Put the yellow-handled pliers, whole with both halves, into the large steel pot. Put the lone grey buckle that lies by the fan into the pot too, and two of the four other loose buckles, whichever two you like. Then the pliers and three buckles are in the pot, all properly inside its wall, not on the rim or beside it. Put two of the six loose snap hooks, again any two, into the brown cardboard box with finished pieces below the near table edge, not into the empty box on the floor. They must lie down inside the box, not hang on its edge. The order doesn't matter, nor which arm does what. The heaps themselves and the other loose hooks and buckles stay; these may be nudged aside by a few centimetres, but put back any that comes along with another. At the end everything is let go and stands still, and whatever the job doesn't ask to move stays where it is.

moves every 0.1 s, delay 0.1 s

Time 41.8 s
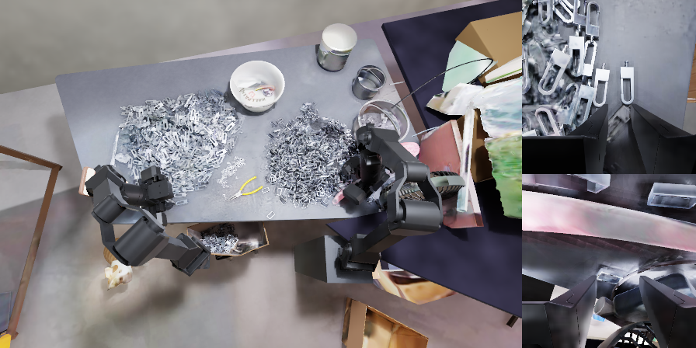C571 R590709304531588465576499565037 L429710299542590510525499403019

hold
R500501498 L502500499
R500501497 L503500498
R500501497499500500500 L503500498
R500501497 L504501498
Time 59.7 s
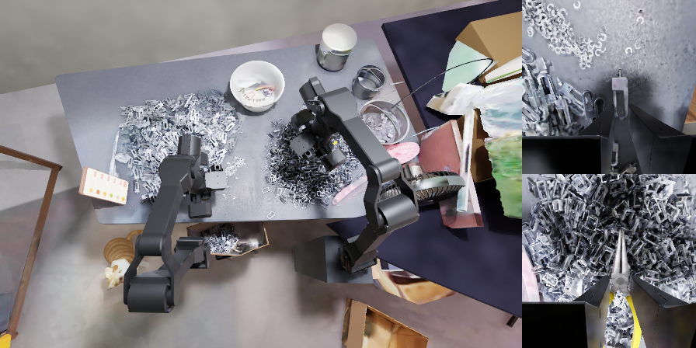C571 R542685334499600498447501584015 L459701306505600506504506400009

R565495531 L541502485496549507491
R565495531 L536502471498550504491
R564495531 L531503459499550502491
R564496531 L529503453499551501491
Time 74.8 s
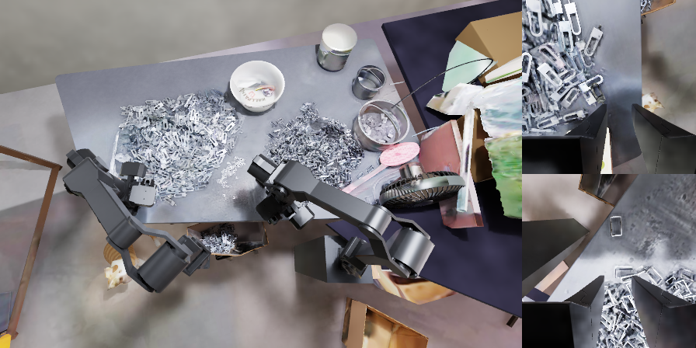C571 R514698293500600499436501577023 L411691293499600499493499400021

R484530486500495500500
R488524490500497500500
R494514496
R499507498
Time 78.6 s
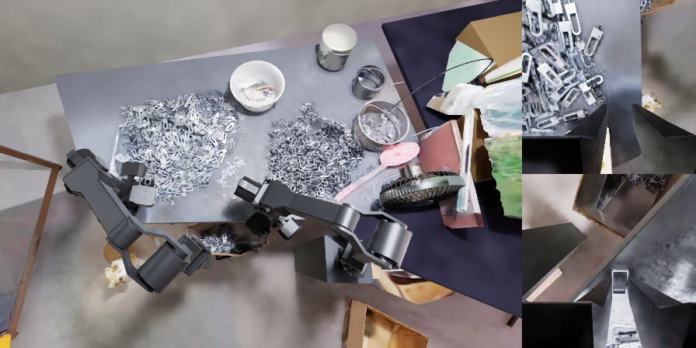C571 R508712288499600499432500573011 L411691293499600499493499400021

R510468508
R521460518
R530458525
R539462532
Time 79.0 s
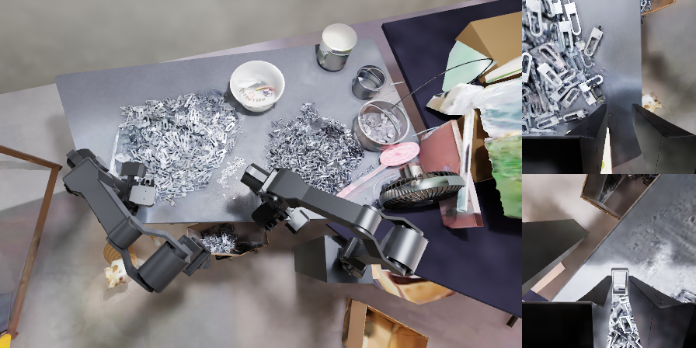C571 R514698293499600499432501574011 L411691293499600499493499400021

R543467535
R548478539
R552486543
R555492545
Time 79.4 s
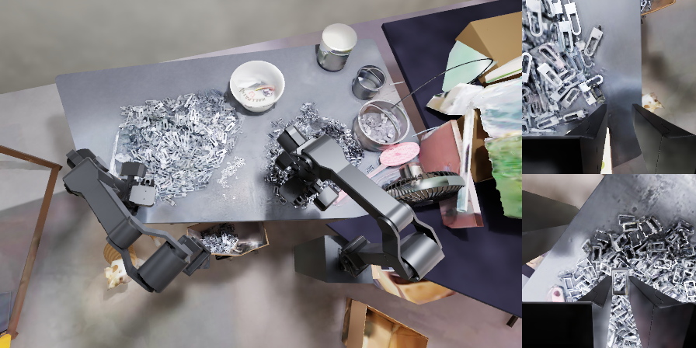C571 R532687307499600498432501574011 L411691293499600499493499400021

R555494545
R555495545
R556494545
R556494545
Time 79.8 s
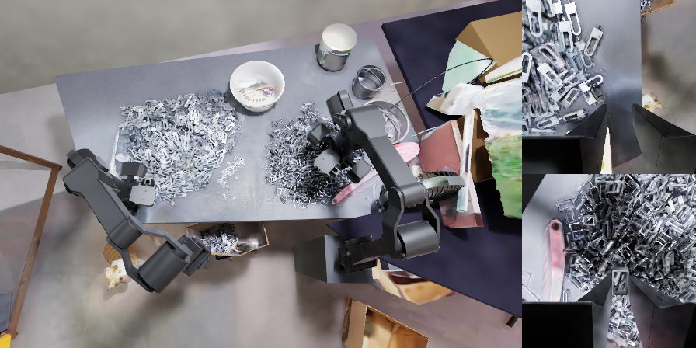C571 R555685325498600498432501574011 L411691293499600499493499400021

R556494545
R555495546
R555494546
R551498542501500499490
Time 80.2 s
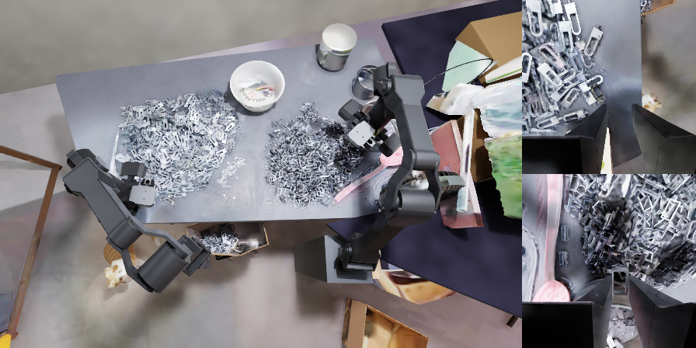C571 R578683343498600498432500574011 L411691293499600499493499400021

R547502538
R533513527
R520524517
R508534507
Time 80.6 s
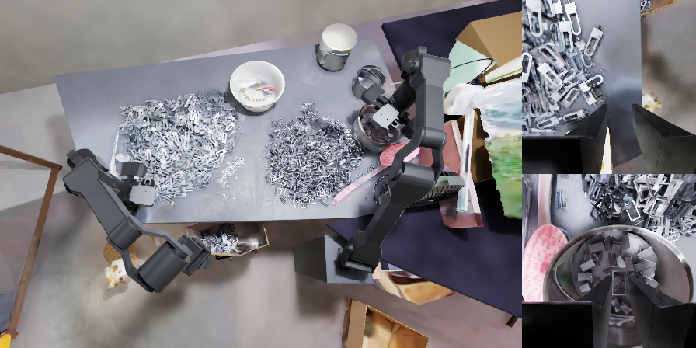C571 R594687356498600498432500574011 L411691293499600499493499400021

R503538503
R500534500
R500528500
R500517500
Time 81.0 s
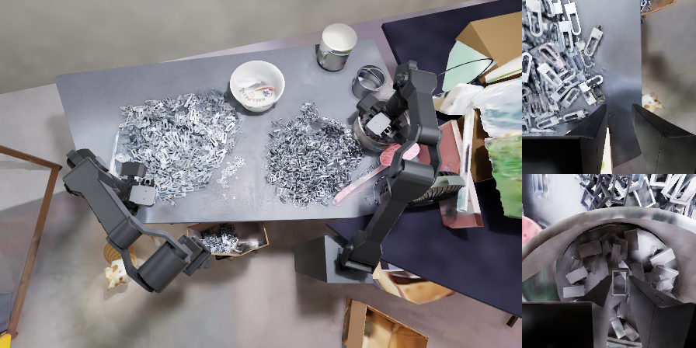C571 R595700357498600498432500574011 L411691293499600499493499400021

R500509500
hold
hold
hold
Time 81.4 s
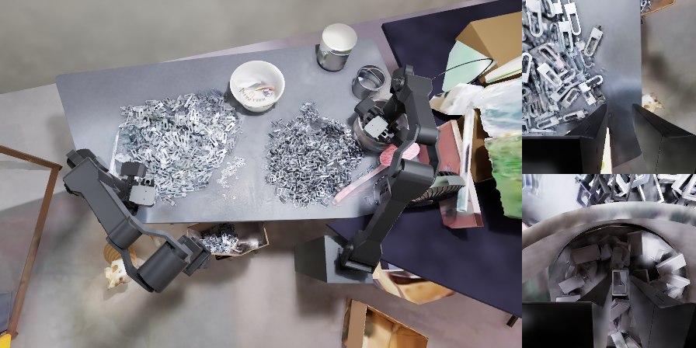C571 R595704357498600498432500574011 L411691293499600499493499400021

hold
R500500500500500500514
R500499500500500500514
R500492500500500500513
R501486499
R499471500
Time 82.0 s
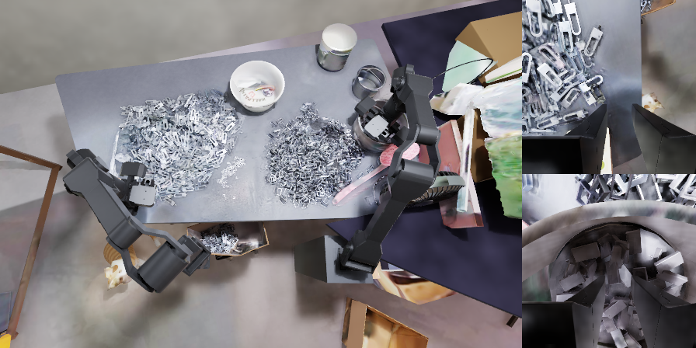C571 R595702357498600498432500574023 L411691293499600499493499400021

R500459500
R496453496502500500500
R493454493503500500500
R482462485503499499500
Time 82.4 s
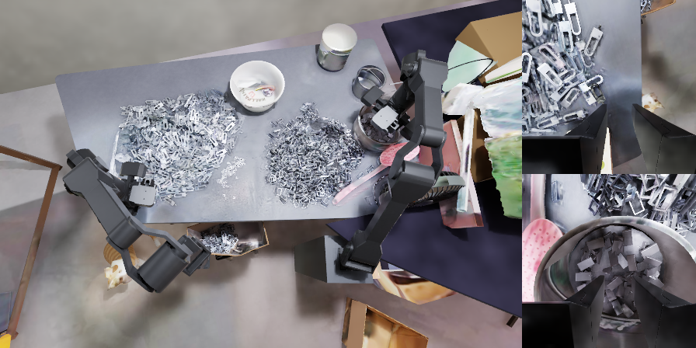C571 R595687356498600499432500573023 L411691293499600499493499400021

R475469478503500499500
R475479477
R479485481
R487491489
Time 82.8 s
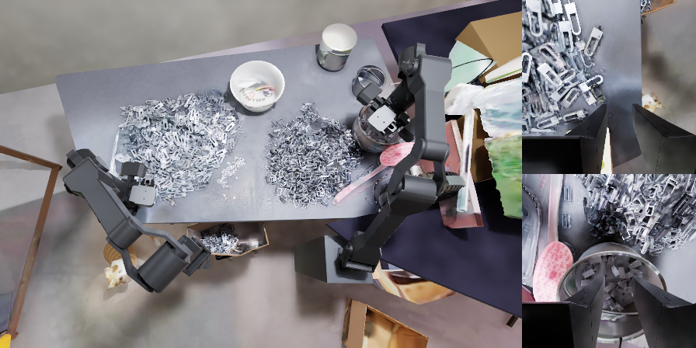C571 R586675349499600502432497573023 L411691293499600499493499400021

R493496494
R499499498
hold
hold
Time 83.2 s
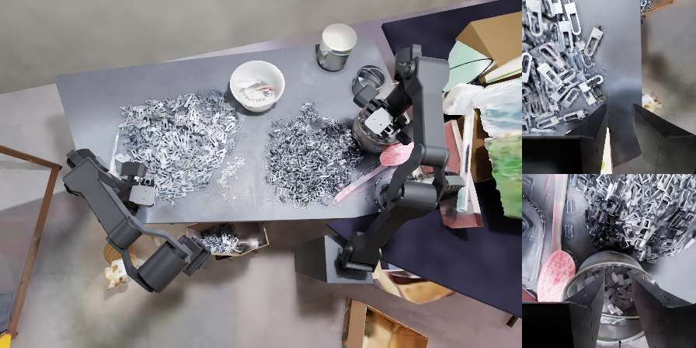C571 R583673346499600502432498573023 L411691293499600499493499400021

hold
hold
hold
hold
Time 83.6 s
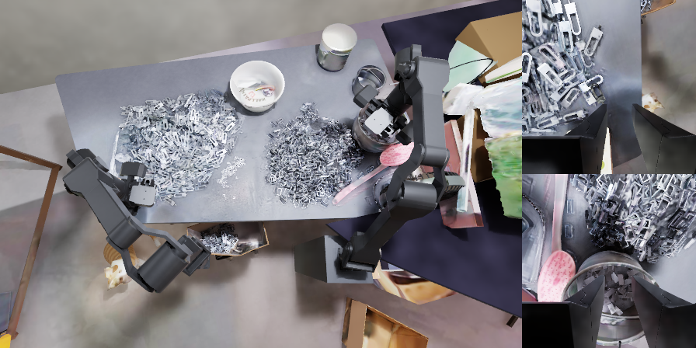C571 R583673346499600502432498573023 L411691293499600499493499400021

hold
hold
hold
hold
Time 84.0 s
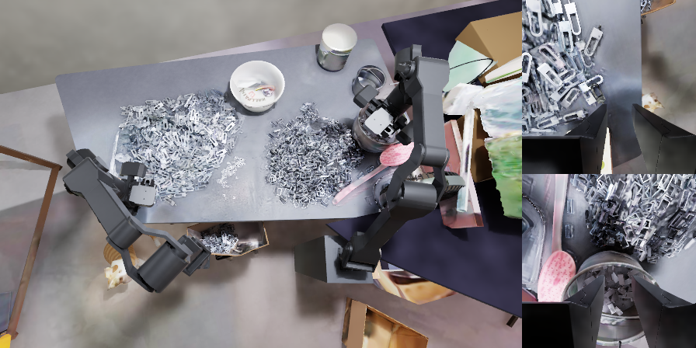C571 R583673346499600502432498573023 L411691293499600499493499400021

hold
hold
hold
hold
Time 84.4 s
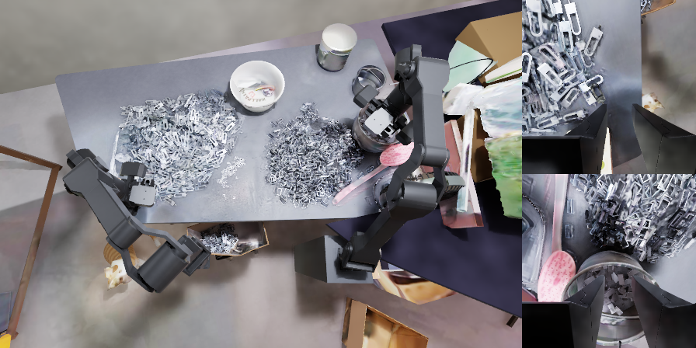C571 R583673346499600502432498573023 L411691293499600499493499400021

done
